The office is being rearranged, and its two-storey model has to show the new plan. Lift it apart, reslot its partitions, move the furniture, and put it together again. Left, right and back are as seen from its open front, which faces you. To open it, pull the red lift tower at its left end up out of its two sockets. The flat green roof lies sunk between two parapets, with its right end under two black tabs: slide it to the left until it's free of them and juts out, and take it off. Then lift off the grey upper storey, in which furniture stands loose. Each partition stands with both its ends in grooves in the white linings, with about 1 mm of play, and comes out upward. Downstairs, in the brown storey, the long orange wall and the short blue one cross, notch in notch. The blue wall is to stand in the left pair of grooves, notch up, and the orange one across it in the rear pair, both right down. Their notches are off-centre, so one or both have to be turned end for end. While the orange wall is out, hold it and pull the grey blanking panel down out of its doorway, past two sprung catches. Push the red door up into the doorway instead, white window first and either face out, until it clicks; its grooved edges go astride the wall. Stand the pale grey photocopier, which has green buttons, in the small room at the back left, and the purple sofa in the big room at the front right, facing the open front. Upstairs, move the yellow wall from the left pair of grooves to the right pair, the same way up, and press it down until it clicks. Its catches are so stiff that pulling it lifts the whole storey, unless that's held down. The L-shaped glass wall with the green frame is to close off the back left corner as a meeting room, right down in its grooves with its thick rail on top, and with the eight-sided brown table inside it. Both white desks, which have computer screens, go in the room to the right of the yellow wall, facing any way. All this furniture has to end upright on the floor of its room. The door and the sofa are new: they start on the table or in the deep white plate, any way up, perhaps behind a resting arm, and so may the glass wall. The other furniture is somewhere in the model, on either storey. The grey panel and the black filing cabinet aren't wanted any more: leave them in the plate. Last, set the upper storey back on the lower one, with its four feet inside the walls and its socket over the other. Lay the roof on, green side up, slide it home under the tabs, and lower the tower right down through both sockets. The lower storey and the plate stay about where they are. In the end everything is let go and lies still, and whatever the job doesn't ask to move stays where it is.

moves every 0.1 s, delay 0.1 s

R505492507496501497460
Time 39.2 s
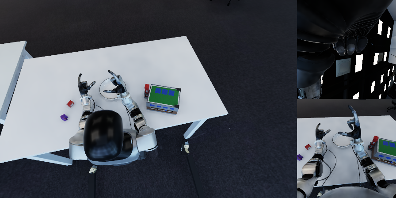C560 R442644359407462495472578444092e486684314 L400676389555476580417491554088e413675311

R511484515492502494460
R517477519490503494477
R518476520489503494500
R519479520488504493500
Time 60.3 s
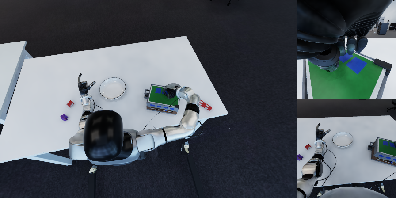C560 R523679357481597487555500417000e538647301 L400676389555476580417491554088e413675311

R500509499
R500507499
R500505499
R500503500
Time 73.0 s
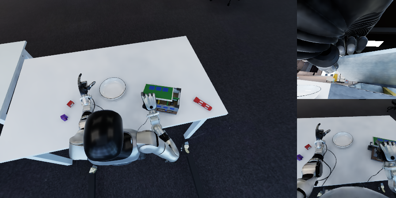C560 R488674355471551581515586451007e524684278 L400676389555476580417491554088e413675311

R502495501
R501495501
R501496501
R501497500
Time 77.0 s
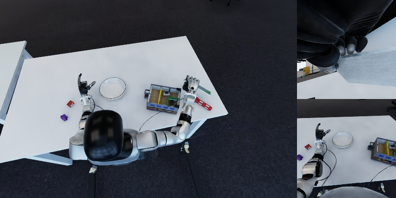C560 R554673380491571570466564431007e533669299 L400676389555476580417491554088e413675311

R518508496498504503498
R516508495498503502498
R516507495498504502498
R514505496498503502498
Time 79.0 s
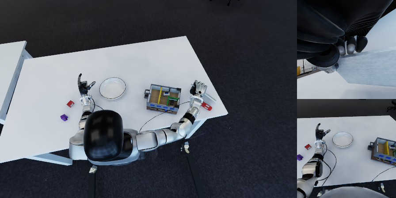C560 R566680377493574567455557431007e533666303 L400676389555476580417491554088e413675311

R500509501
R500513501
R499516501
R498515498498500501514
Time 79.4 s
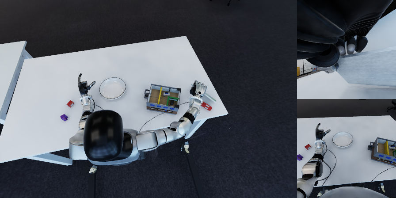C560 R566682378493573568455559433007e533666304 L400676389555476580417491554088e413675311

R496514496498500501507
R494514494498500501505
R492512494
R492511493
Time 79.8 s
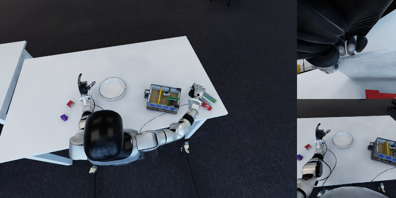C560 R565687376494575565456557430009e532669302 L400676389555476580417491554088e413675311

R492512493
R493513494
R494514494
R495514494
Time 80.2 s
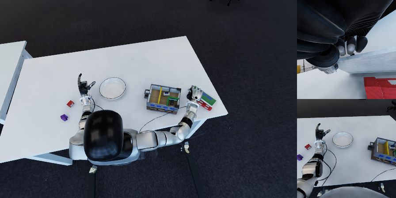C560 R563690374494574567456558432009e532671299 L400676389555476580417491554088e413675311

R497512495
R497513496
R497515495498500502500
R497517494498500502500
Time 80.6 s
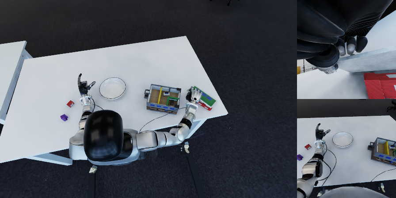C560 R562691373494572569456560433009e532673298 L400676389555476580417491554088e413675311

R496518493497500502500
R496518493496500502500
R497516494496501502500
R498515496495501502500
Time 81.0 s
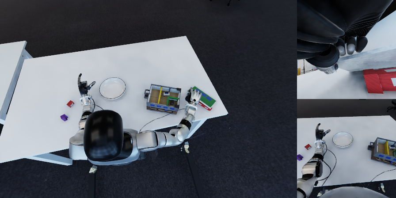C560 R561693372494571570456561434010e531673297 L400676389555476580417491554088e413675311

R498514496495500502500
R498514496495500502500
R499514496495500502500
R499514496495500502500
R499513496495500502500
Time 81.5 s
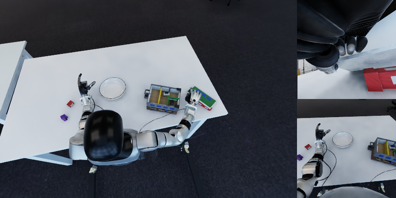C560 R561693372494571570456561435010e531674297 L400676389555476580417491554088e413675311

R499510497496500501500
R499510497496500501500
R499510497496500501500
R499510497496500501520
R499510497496500501520
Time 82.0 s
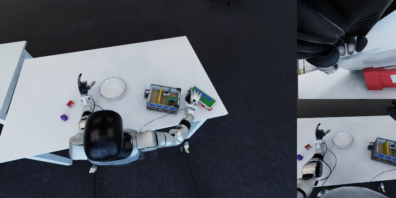C560 R561697372492575566455556431018e531674297 L400676389555476580417491554088e413675311

R501500499501501500511
R502495501
R501495501
R501496501
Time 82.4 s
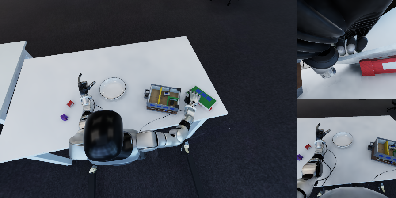C560 R561697371493575566454556431027e531674297 L400676389555476580417491554088e413675311

R500496501
R500498500
R500498500
hold
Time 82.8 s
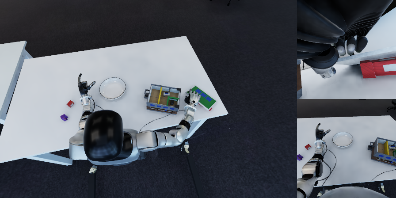C560 R561697371493574567455557431027e531675295 L400676389555476580417491554088e413675311

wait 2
R496500491
R491500482
R486495476501499500500
R484489477503498501500
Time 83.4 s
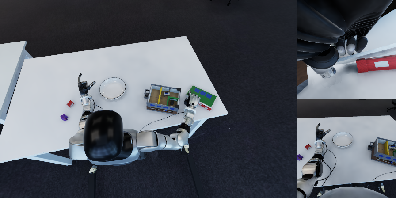C560 R560698366494576565456556430027e532675290 L400676389555476580417491554088e413675311

R484474483505493500500
R485463488506489498500
R485456494506484496500
R485455497507481496500
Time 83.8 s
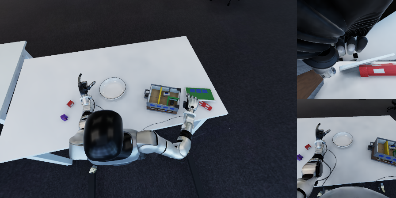C560 R554689359489574566466560427027e534672280 L400676389555476580417491554088e413675311

R486460498507480495500
R488466498506480495500
R490473497505481494500
R490476497505481494500
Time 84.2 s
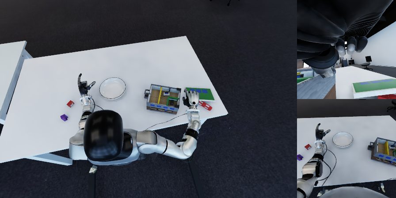C560 R549678359480572567488566426027e537666280 L400676389555476580417491554088e413675311

R490480497505481494500
R490484496504481493500
R489491496503481492500
R489494495502481491500
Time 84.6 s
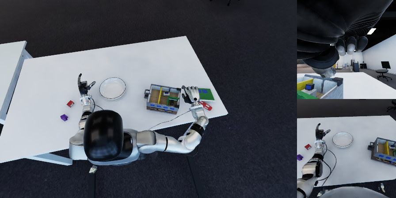C560 R545669359470569566512571431027e539660286 L400676389555476580417491554088e413675311

R490499495500483492500
R492504494498485492500
R492507494497487493500
R493509494497488492500
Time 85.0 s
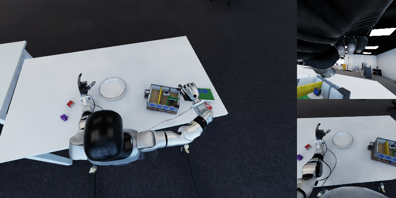C560 R540665359464569563536572441027e539654296 L400676389555476580417491554088e413675311

R493510494496489492500
R494510495496489491500
R492510495496488489500
R491511495496486488500
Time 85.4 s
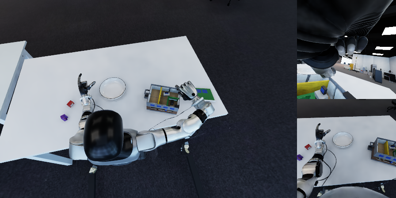C560 R537665359462572558550569448027e537650302 L400676389555476580417491554088e413675311

R489513495496485486500
R488514496496485485500
R486516495496485483500
R484512497497485483500
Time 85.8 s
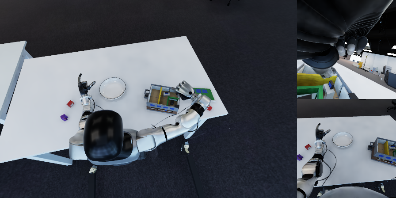C560 R532668357465580549572556459027e536648306 L400676389555476580417491554088e413675311

R482511499498486483500
R482512499497487483500
R480511499496488483500e500490498
R479509500496489483500e500488499
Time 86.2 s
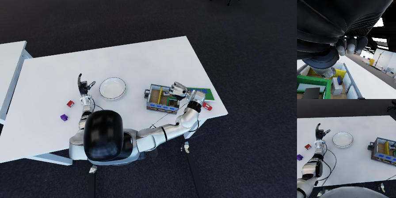C560 R527671357475588541586540469027e536647305 L400676389555476580417491554088e413675311

R478511499494491484500
R478514498492493485500
R485507499495496491500
R486503500496497493500
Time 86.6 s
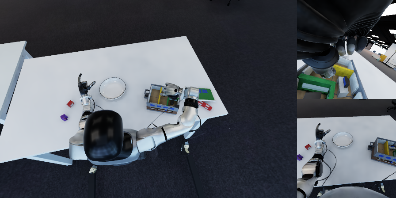C560 R521675356492594532596516477027e536644305 L400676389555476580417491554088e413675311

R486501501497498494500
R486499501497498495500
R488498501497499497500
R488497502497499497500
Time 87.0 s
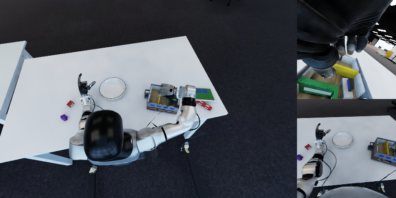C560 R518677356499596528597507478027e536644306 L400676389555476580417491554088e413675311

R489497501498500498500
R489497501498500498500
R489497501498500498500
R489497501497499498500e497493504
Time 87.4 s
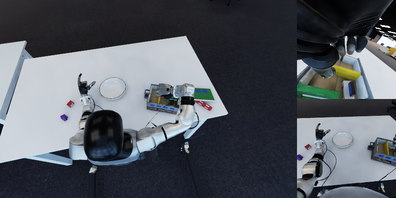C560 R515677356505597524598500478027e535644307 L400676389555476580417491554088e413675311

R492497501e498493502
R496500500
R497503500
R497499502
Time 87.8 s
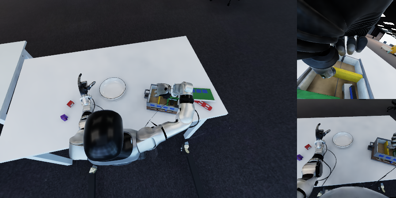C560 R514676355507597522598498479027e535642308 L400676389555476580417491554088e413675311

R497498502
R498498502
R498498502
R499499502
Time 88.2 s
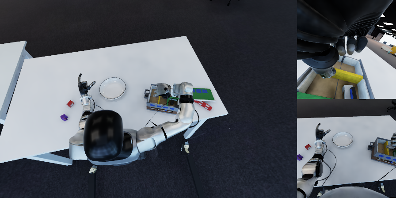C560 R513676356506597522598499479027e535642308 L400676389555476580417491554088e413675311

hold
hold
hold
hold
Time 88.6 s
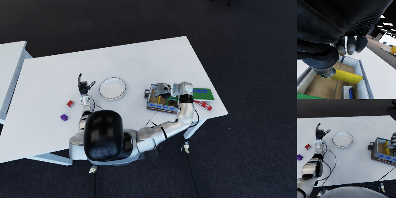C560 R513676356505597522598499479027e534643309 L400676389555476580417491554088e413675311

R501505507501501500500
R502510513
R504513516502502498500
R506510511501502497500
R505509506
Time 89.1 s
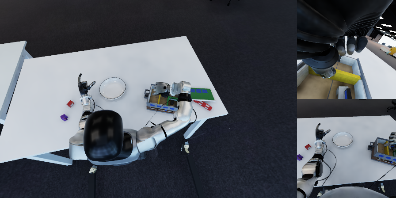C560 R512679360504597524598501479027e533644311 L400676389555476580417491554088e413675311

R504511503
R503511503
R503510502
R503509500
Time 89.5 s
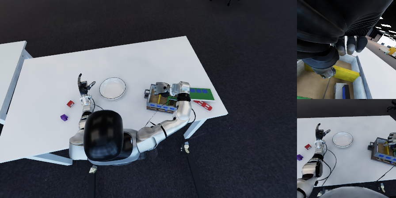C560 R513681362505597525598501478028e532645312 L400676389555476580417491554088e413675311

R504510499
R503511499
R502509500
R502506499500500498471
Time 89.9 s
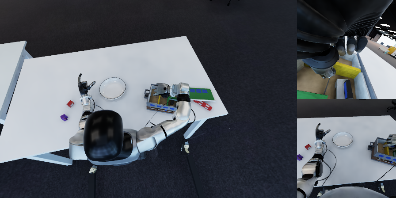C560 R513684362505597524597501477028e532646312 L400676389555476580417491554088e413675311

R501504499500499498471
R502503499500500498493
R501502499
R501502499
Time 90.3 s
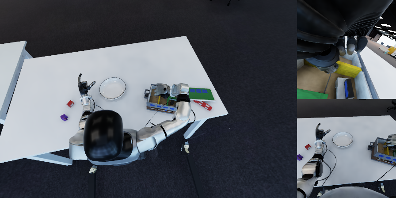C560 R513685362505597525597500477007e533647312 L400676389555476580417491554088e413675311

R501502499
R501502499
R501502499
R501502499
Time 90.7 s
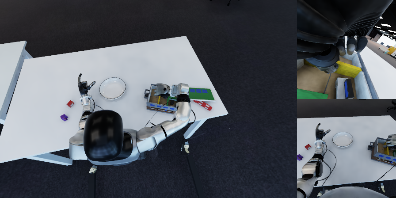C560 R513685362506597525597500477007e533647312 L400676389555476580417491554088e412675310

R501502499
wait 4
L494490499500500507500
L489480498500500514500
L486471497501500519500
L487469497501501520500
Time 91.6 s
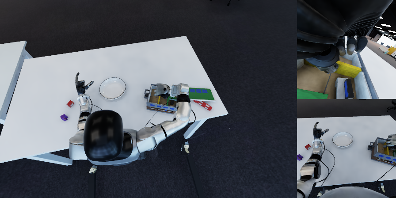C560 R513685362506597525597500477007e533647312 L396671388557482580418481554088e409675309

L486470497500501520500
L485471497500500520500
L485472497500500519500
L485472497500500519500
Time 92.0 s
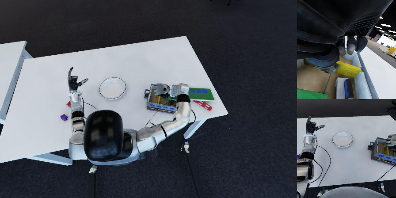C560 R513685362506597525597500477007e533647312 L391661387560496580426462555088e404673307

L490480498500500513500
L495490499500500506500
L499497500
L498497500
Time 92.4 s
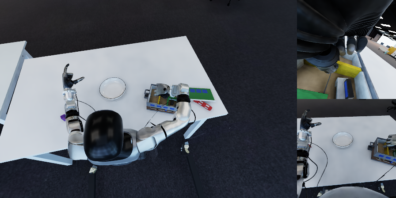C560 R513685362506597525597500477007e533647312 L389657387561503579431454556088e400671307

L498497499
L498498499
L498498499
L498499500
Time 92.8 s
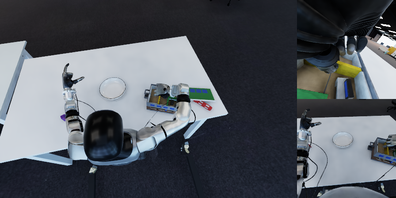C560 R513685362506597525597500477007e533647312 L389657387561503579431454556088e400671307

L498500500
hold
hold
hold
hold
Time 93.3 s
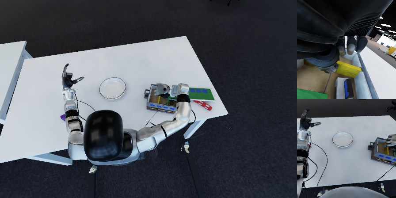C560 R513685362506597525597500477007e533646312 L389657387561503579430454555088e400671307

R500492500499500496497
R500483501498500491497
R500475500499501493497
R499470500
R491469498502497501497
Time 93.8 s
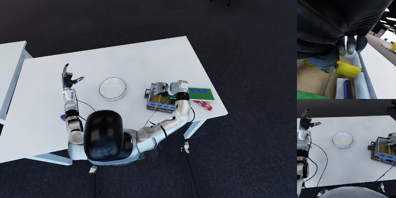C560 R514680361517596522597489477007e532644313 L389657387561503579430454555088e400671307

R483468497504494501497
R470474493504489500497
R460478492506486500497
R465482494506488502497e500490498
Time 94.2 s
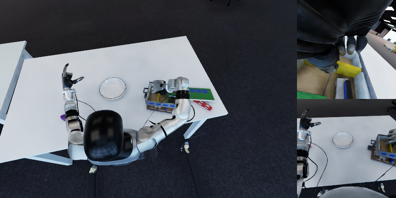C560 R508673359518595525598485485007e531641313 L389657387561503579431454555088e400671307

R463485494506488502497e500491499
R463490493505489501497
R465493493503490503497
R465491494504491503497
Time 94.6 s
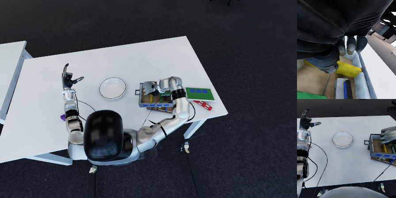C560 R497672356515594531599485498007e531640314 L389657387561503579431454555088e400671307

R462491493504491503497
R465491494504492503497
R465492492503492504497
R463494492504492504497
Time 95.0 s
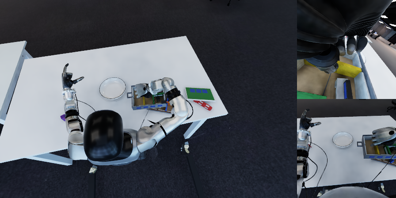C560 R488672354513593534599485506007e530640315 L389657387561503579431454555088e400671307

R466493493503492504497
R466494492503493504497
R464496490502493503497
R468495491502494504497
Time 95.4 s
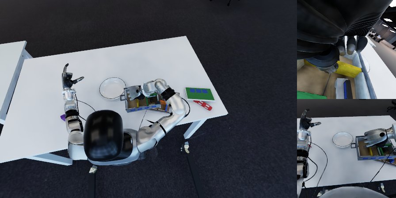C560 R477673351509593536598486514007e528641318 L389657387561503579431454555088e400671307

R467497490501493504497
R466499490502494504497
R469498490501494504497
R470499490501495504497
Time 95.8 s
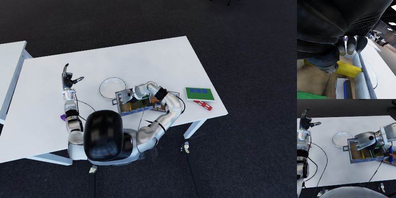C560 R465675346503593536596488524007e523643323 L389657387561503579431454555088e400671307

R468503488500494503497
R471501489500494504497
R472504489499495503497
R471507489499495502497
